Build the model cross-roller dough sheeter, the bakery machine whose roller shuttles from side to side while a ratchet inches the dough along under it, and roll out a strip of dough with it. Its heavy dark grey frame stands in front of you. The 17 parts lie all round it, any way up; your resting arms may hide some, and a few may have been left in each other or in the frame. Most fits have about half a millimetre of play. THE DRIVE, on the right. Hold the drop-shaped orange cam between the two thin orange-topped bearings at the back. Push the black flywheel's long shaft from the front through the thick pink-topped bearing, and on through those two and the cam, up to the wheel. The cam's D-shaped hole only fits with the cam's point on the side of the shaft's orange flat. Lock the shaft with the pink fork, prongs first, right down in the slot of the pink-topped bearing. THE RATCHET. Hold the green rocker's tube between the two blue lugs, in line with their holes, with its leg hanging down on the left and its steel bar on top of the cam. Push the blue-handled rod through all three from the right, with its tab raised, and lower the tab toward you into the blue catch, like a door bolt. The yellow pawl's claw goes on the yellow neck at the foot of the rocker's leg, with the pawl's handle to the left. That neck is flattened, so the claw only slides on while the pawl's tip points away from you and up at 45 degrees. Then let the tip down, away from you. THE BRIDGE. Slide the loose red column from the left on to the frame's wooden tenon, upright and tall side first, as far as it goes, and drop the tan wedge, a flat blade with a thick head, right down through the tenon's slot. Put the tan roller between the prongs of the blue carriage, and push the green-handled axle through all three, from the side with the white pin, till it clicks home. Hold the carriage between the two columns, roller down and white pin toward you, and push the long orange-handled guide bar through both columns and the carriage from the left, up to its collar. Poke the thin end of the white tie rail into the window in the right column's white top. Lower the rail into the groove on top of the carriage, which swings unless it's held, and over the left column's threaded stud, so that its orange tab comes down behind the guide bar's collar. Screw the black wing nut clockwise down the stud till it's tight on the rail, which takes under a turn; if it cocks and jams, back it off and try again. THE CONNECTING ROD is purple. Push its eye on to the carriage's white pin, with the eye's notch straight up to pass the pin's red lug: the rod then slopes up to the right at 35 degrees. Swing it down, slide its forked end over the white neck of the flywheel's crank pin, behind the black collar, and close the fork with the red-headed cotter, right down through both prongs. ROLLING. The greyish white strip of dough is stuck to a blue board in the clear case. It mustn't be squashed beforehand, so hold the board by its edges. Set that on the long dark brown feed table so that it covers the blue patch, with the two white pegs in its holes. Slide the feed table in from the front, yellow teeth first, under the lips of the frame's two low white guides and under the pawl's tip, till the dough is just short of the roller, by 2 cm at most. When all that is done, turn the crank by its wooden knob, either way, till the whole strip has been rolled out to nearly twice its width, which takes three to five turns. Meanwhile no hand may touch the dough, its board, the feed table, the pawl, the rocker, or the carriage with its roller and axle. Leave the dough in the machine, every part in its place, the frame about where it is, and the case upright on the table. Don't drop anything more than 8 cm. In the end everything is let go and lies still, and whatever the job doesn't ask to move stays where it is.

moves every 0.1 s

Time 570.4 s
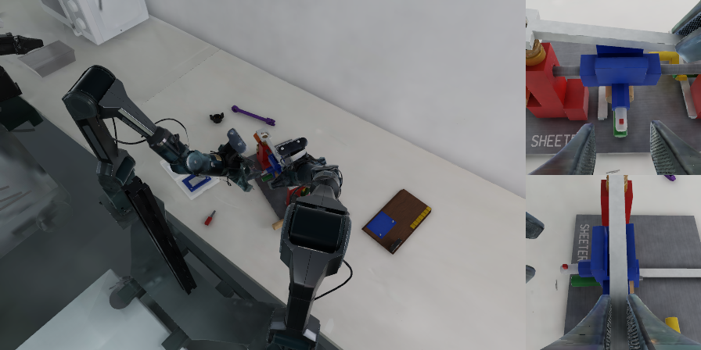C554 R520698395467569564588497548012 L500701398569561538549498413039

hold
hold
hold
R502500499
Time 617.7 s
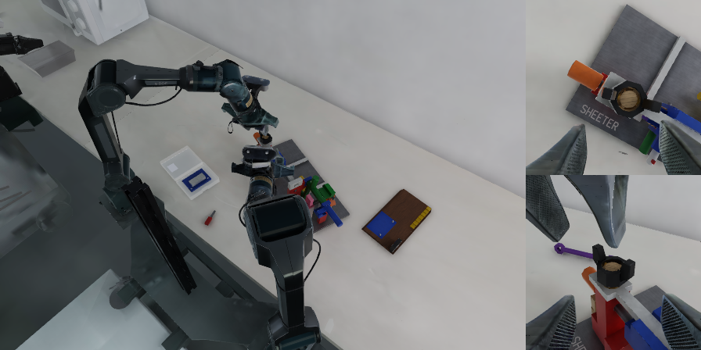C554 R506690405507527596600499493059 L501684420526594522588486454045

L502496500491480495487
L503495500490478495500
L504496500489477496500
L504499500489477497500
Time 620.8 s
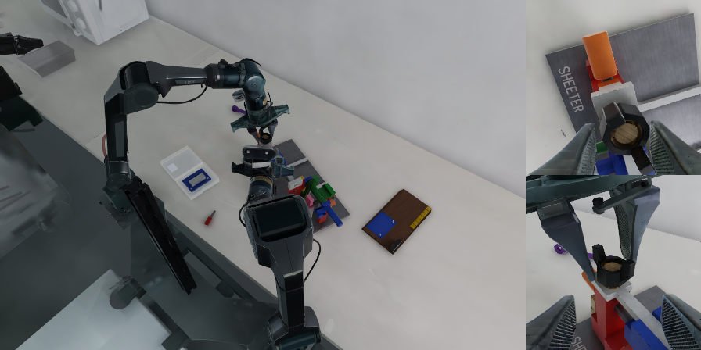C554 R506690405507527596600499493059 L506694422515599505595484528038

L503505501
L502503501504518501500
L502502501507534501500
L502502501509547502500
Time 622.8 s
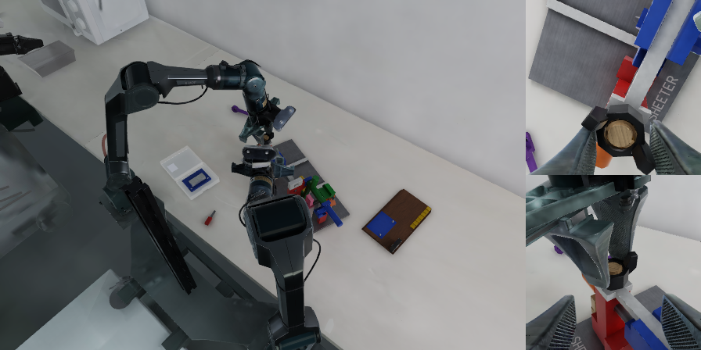C554 R506690405507527596600499493059 L506695422515599505437514424038

L501500501510553503500
L501500501510552502500
L501500501510553502500
L501500501510553502500
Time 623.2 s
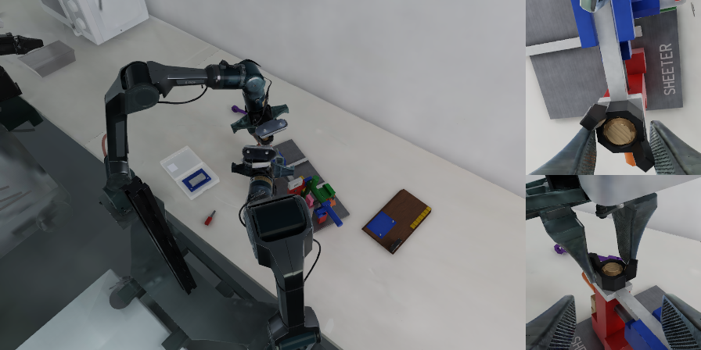C554 R506690405507527596600499493059 L506695422515599505405516473038

L502500500511553502500
L502500499507536501500
L502500499504519501500
L502500499502507500500
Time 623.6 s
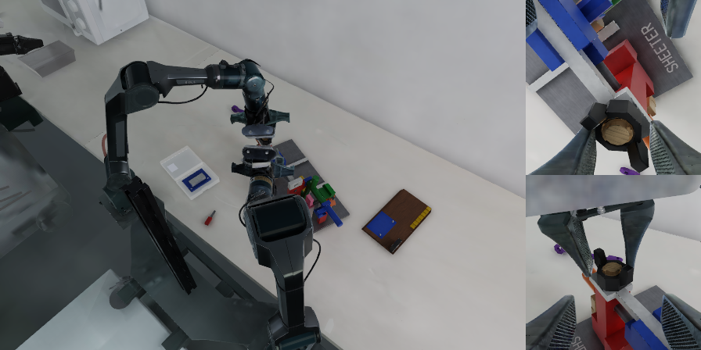C554 R506690405507527596600499493059 L506695423516599505402515510038

L502500499501503500500
L502500499
L502500499
L502500499
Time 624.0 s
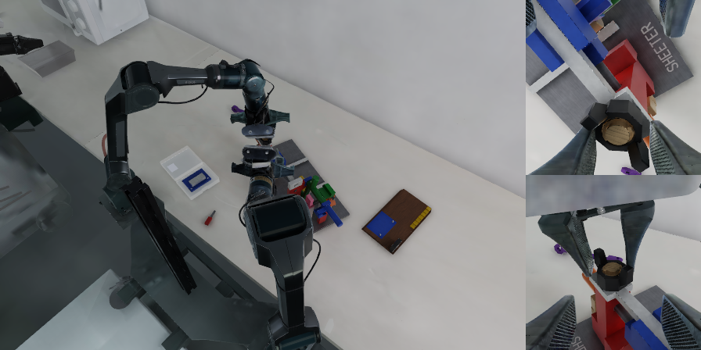C554 R506690405507527596600499493059 L506695423516599505402515511038

hold
hold
hold
hold
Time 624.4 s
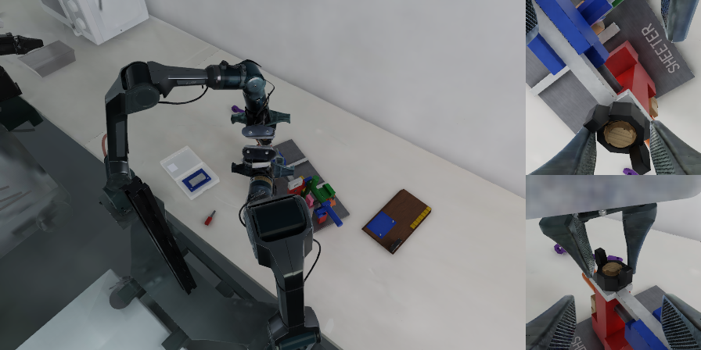C554 R506690405507527596600499493059 L506695422516599505402515512038

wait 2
L500499500499492499500
L500500500497484498500
L499494500496478498500
L497488499495475498500
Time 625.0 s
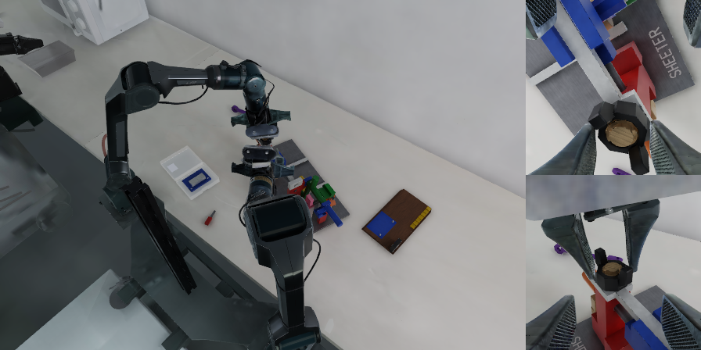C554 R506690405507527596600499493059 L507695422516599506401516497038

L496482499497482499500
L495478499498490499500
L494482499495474498500
L494489498491454497500
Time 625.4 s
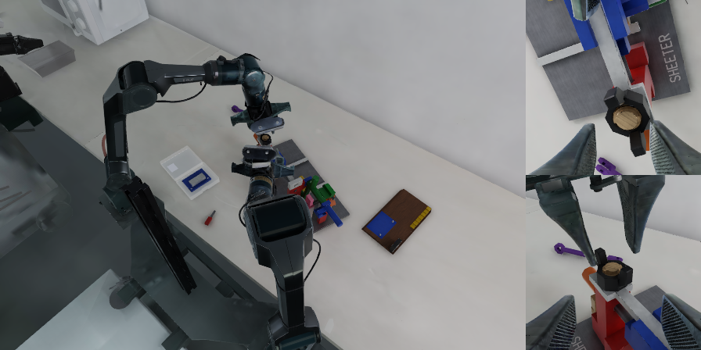C554 R506690405507527596600499493059 L507690422517598506405518474038

L495494499488437497500
L496496499487432496500
L496496499487431496500
L497496499487431496500
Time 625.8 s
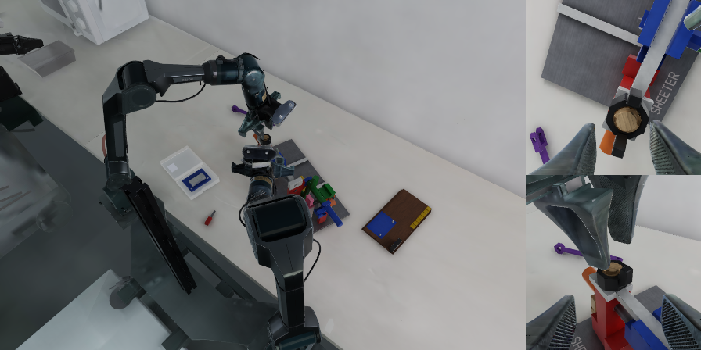C554 R506690405507527596600499493059 L507690423517598507448514416038

L497497499486431496500
L497497499486430496500
L497497499486430495500
L497497499486430495500
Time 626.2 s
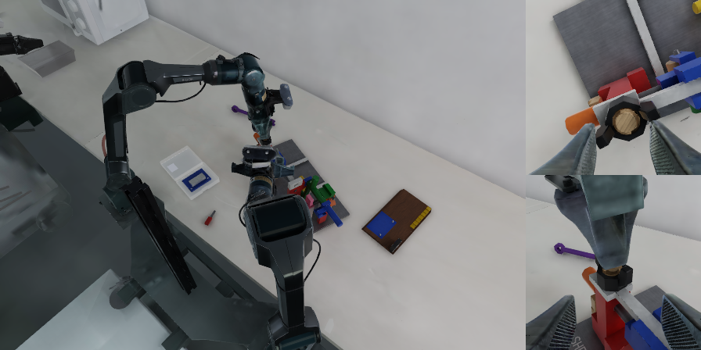C554 R506690405507527596600499493059 L506690423516599507523503403038

L497497498486430495500
L497497498486430496500
L497497497486430496500
L497497497486431495500
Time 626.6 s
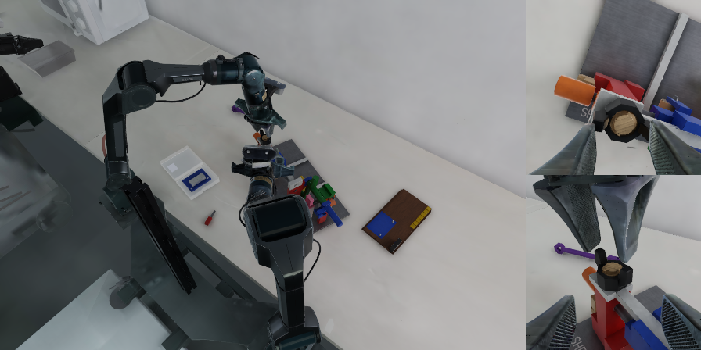C554 R506690405507527596600499493059 L506690423516599507584490447038

L498498497486431495500
L498498498486431495500
L499503497489453497500
L501507498493474498500
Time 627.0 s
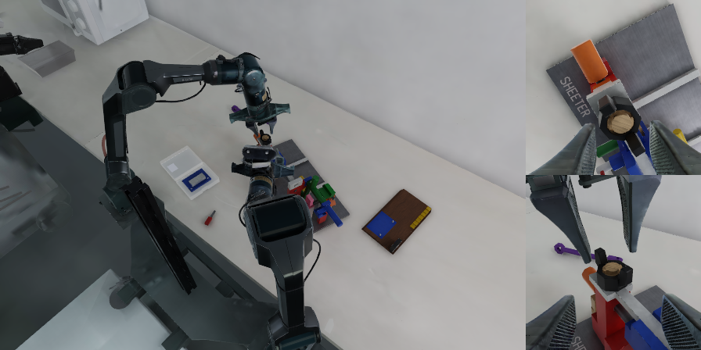C554 R506690405507527596600499493059 L506690423516599506598484510038

L501507498497491499500
L501510499498497499500
L501511500
L501512500
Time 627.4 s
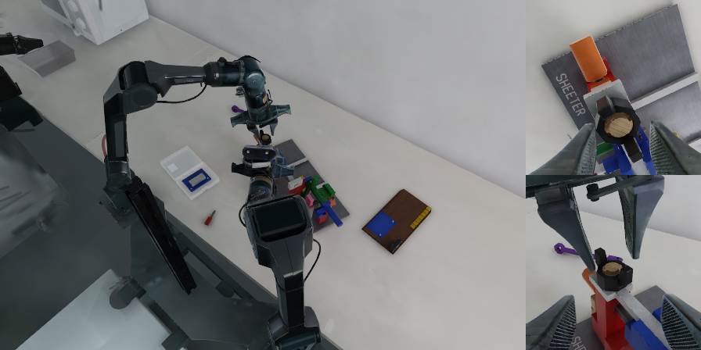C554 R506690405507527596600499493059 L506692422516599506598483514038

L500509500
L500509500
L500509500
L500510501
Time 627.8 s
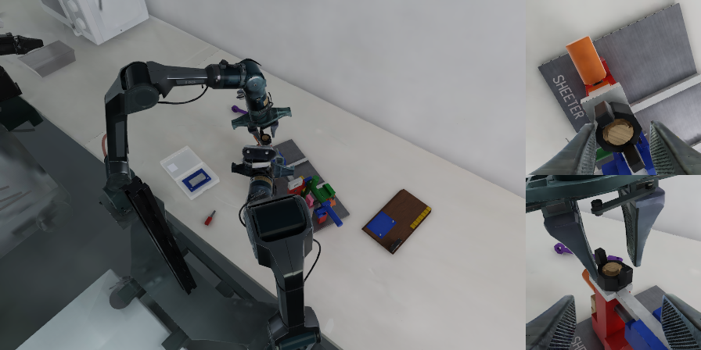C554 R506690405507527596600499493059 L507694422516598506598483514038

L499507500
L499505500
L499504500501508501500
L499503500503519502500
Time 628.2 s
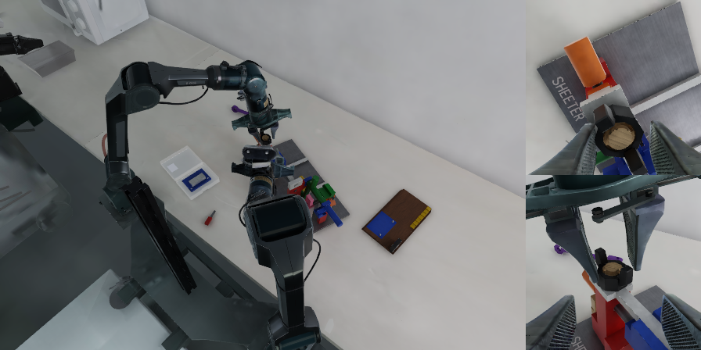C554 R506690405507527596600499493059 L507695422516599505598483509038

L499503500505527502500
L499502500505530502500
L499501500505531502500
L498501500506531502500
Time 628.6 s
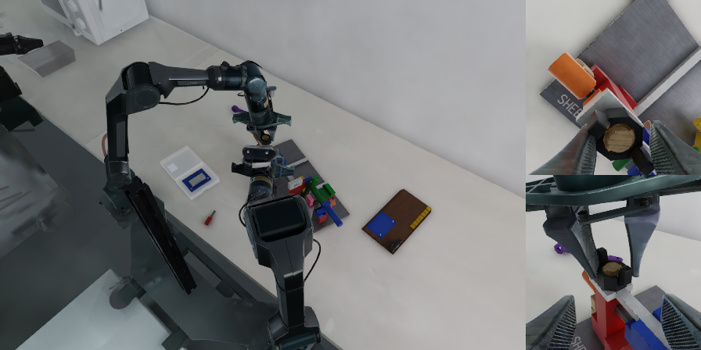C554 R506690405507527596600499493059 L507696423516599506596486475038

L498501500506531502500
L498501500506531502500
L498501500505531502500
L498501500505531502500
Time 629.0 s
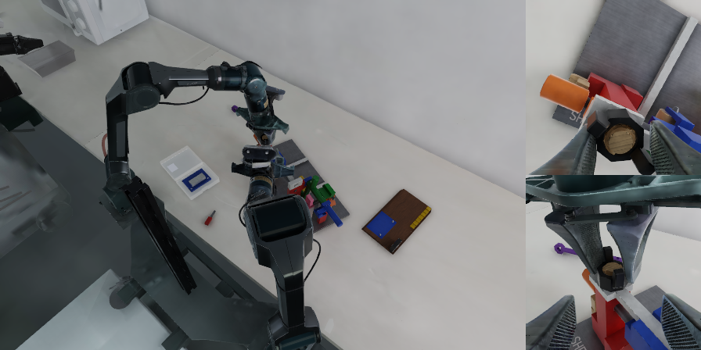C554 R506690405507527596600499493059 L507696423516599506581490443038

L498501500506531502500
L498501500506531502500
L498501500506531502500
L498500500506532502500
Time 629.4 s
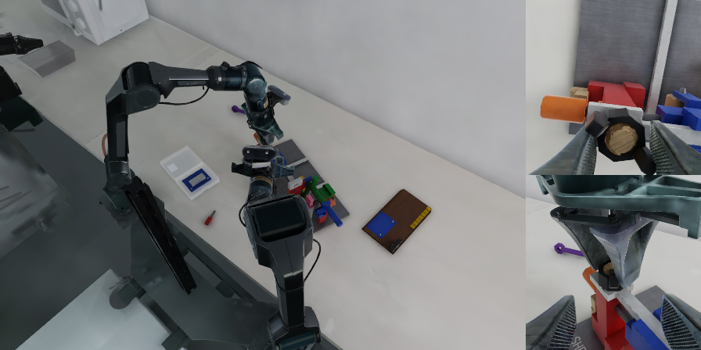C554 R506690405507527596600499493059 L507696422516599505561494421038

L498500500506535502500
L498500500508540503500
L499500500507535502500
L499500500507529502500
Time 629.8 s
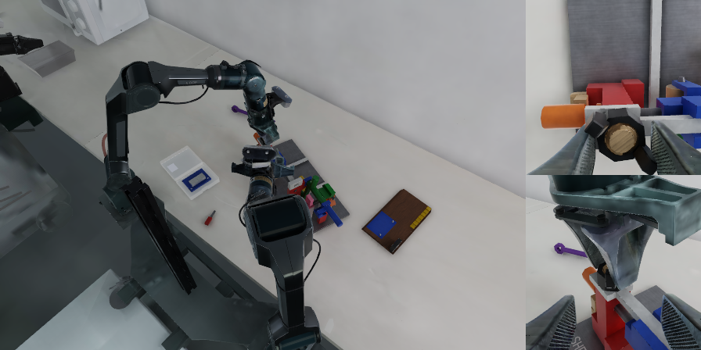C554 R506690405507527596600499493059 L507696422516599503549495413039

L499500500507526502500
L499500500507525502500
L499500500507525502500
L499500500506519502500
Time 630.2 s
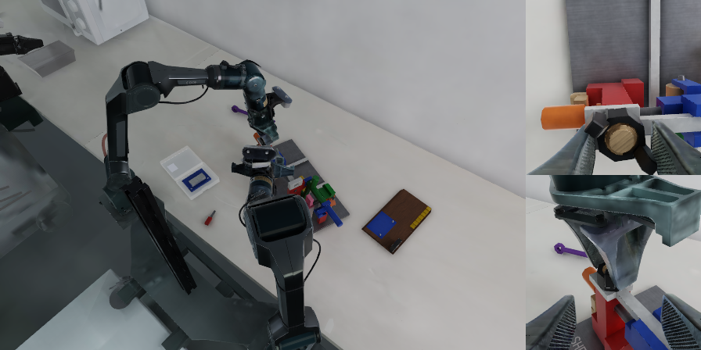C554 R506690405507527596600499493059 L507696422516599503548495412039

L499500500504512501500
L499500500503506501500
L499500500502500501500
L499500501501495500500
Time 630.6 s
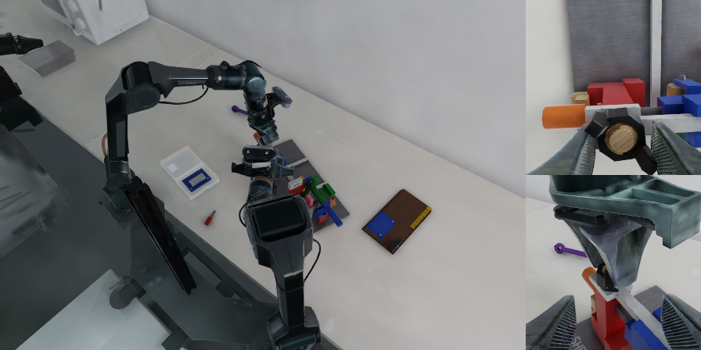C554 R506690405507527596600499493059 L507696422516599504548496413039

L499501501499490500500
L498494501498488499500
L497488500497486499500
L496485500497488499500
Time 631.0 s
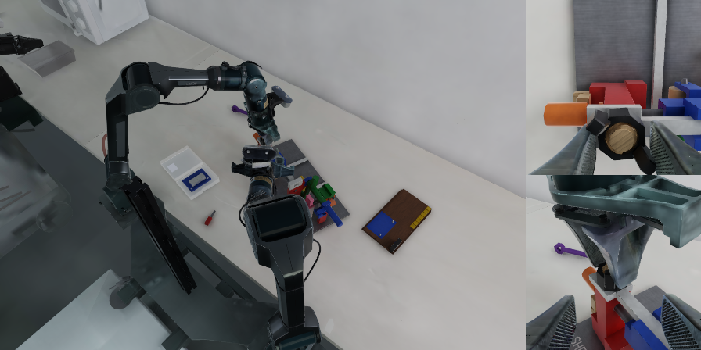C554 R506690405507527596600499493059 L507695423515599506553497415038

L496482500497490499500
L497482500497493498500
L499483501498494498500
L499487501498494498500
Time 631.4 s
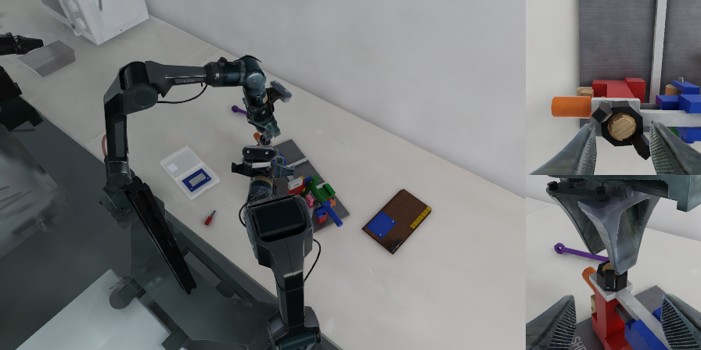C554 R506690405507527596600499493059 L507691423516599507554497416038

L499490501498493498500
L498493500497493498500
L498494500497494499500
L498495500497494499500
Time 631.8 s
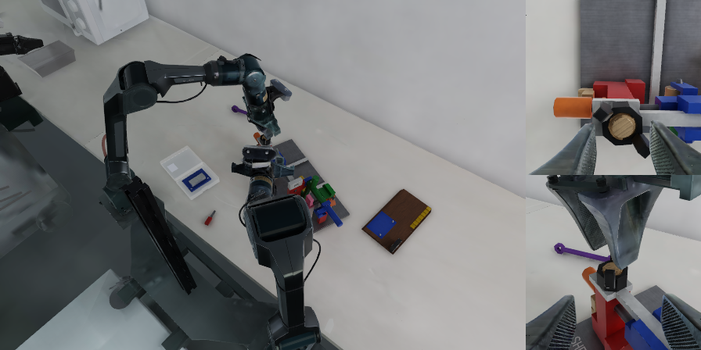C554 R506690405507527596600499493059 L507690423516598507554497416038

L498495500497494499500
L498496501498494499500
L498497501498495499500
L499498500498497499500
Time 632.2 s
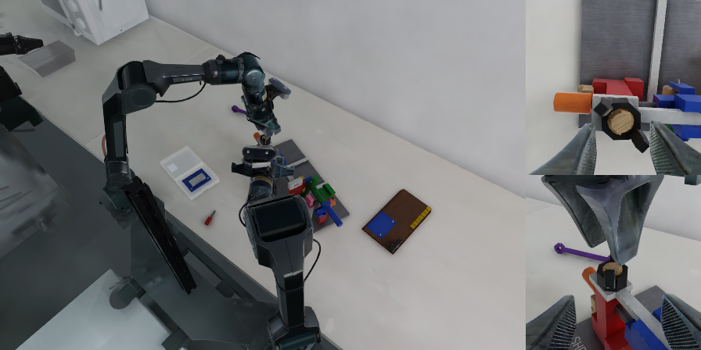C554 R506690405507527596600499493059 L506689423516598506557496418038

hold
hold
hold
hold
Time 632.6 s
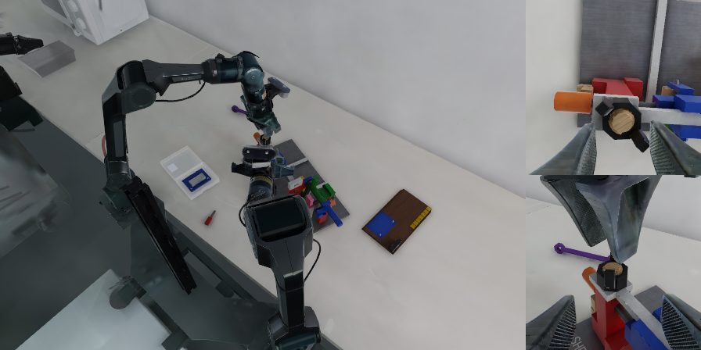C554 R506690405507527596600499493059 L506689423517598506558495419038

hold
L499496508504505499484
L497491516508509499484
L494491525512515499492
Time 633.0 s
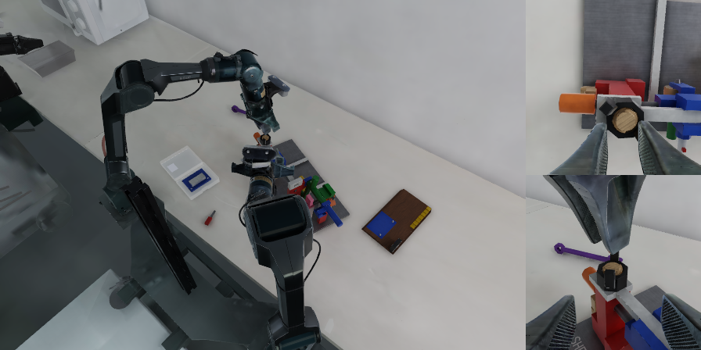C554 R506690405507527596600499493059 L506687424518598508554497416023

L491493532514519500500
L490498534515521501500
L489501534515522502500
L489504532515523503500
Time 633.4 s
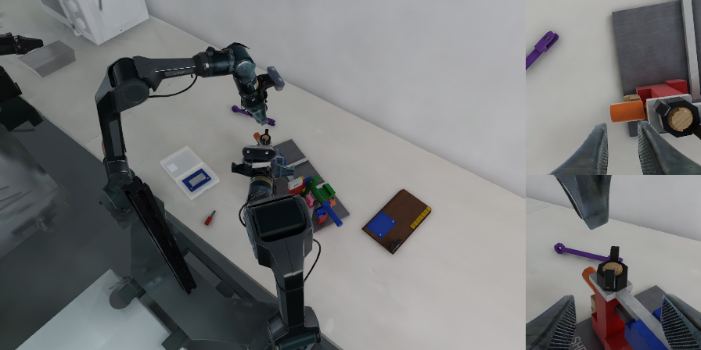C554 R506690405507527596600499493059 L502686435520597517535509407023

L489505531514523503500
L490508531514524504500
L491510530513524504500
L493514532513524504500
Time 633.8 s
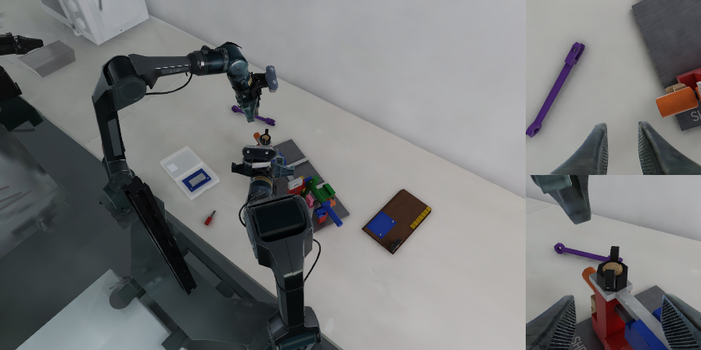C554 R506690405507527596600499493059 L498688444521595523511522403023

L495516533512524503500
L498522534512522504500
L500529535511521505500
L501530531509517505500
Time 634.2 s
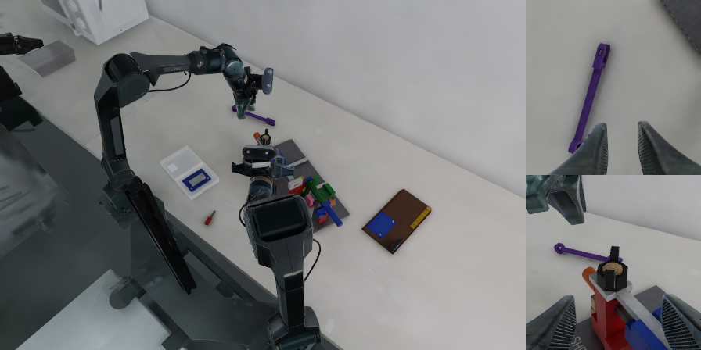C554 R506690405507527596600499493059 L496694455524593529488532406023

L500533529508515507500
L499532527507513508500
L499531525506511508500
L500526522506510506500
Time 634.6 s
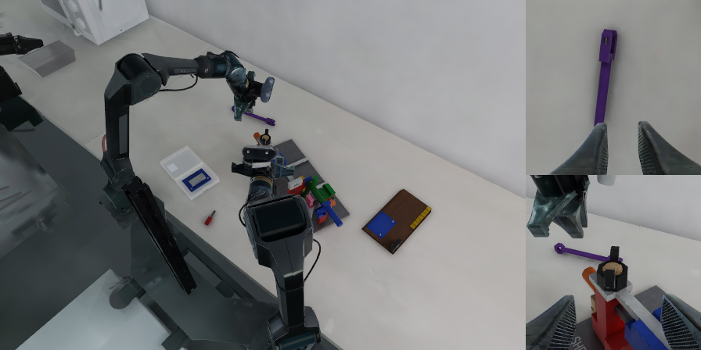C554 R506690405507527596600499493059 L495704462520593531474535410023

L502517517505507504500
L502513514504506503500
L501513512504505503500
L501513511504506503500
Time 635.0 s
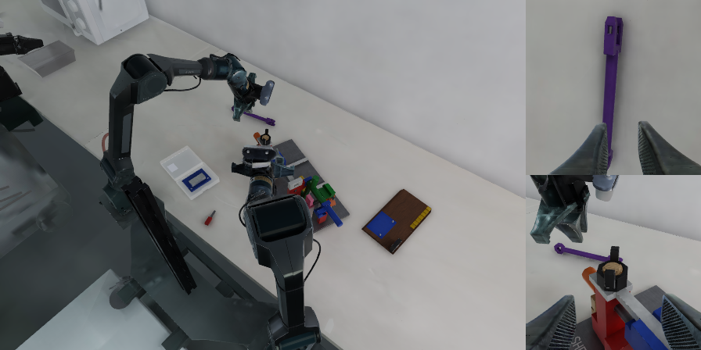C554 R506690405507527596600499493059 L495707466518593533468537413023

L502512510503505503500
L501511509503505503500
L501511509503504503500
L501511509503504502500
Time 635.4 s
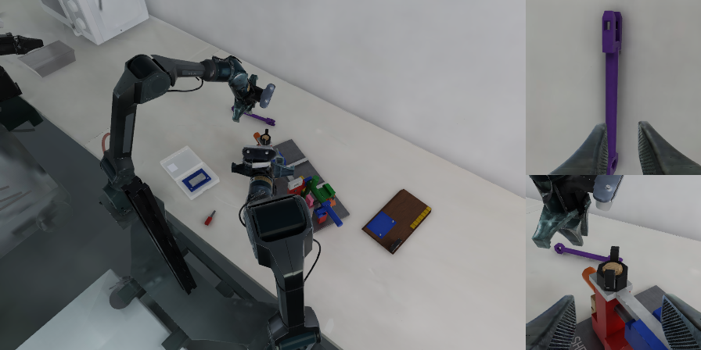C554 R506690405507527596600499493059 L494710468517593533464537415023

L502510509503504502500
L502507507502504501500
L502505505502503501500
L503504503
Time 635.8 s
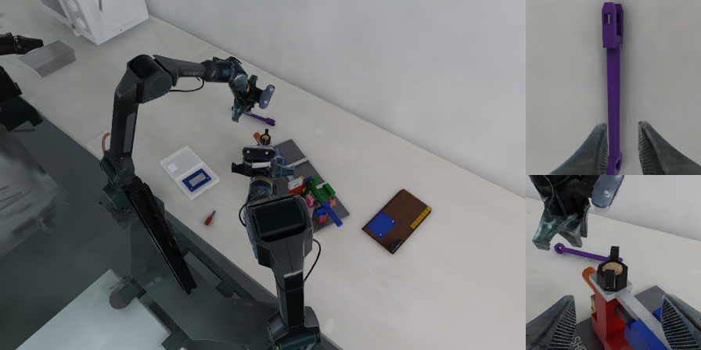C554 R506690405507527596600499493059 L494711469516593534462538416023

L503504503
L503504503
L503503503
L502503502
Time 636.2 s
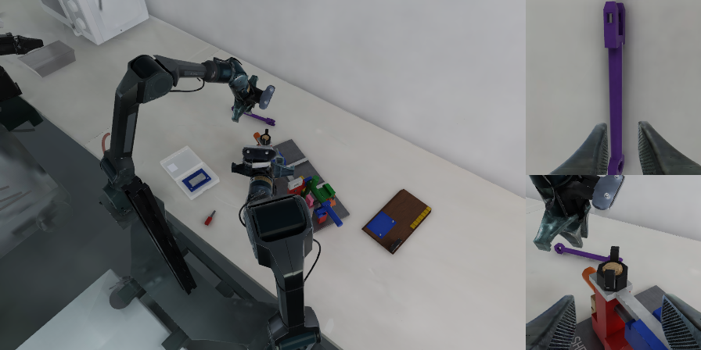C554 R506690405507527596600499493059 L494712470516592535461538416023

L501501501
hold
hold
hold
L503510503
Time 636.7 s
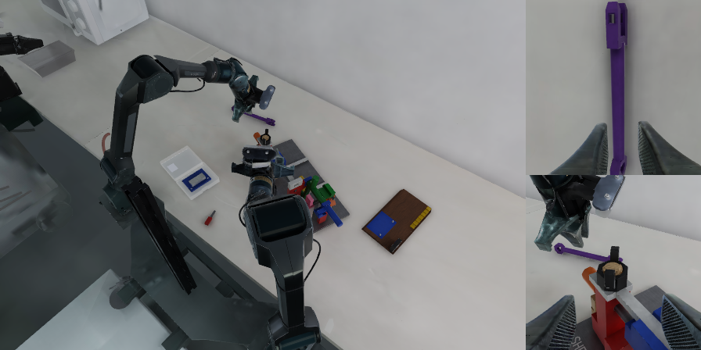C554 R506690405507527596600499493059 L495712470516592535461539417023

L505518507
L504516506
L504515507
L504513507
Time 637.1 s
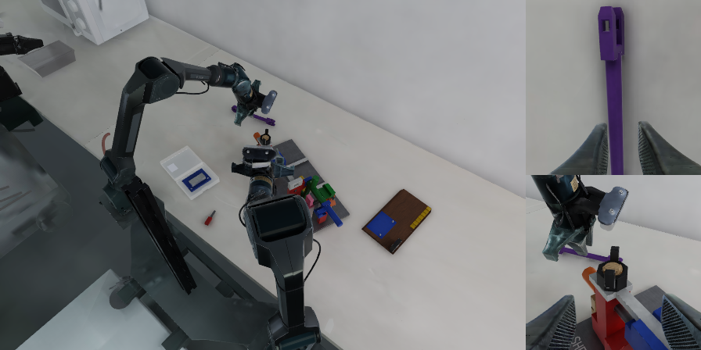C554 R506690405507527596600499493059 L496718471516592535459538417023

L504512507
L502511507
L502509506
L502508506
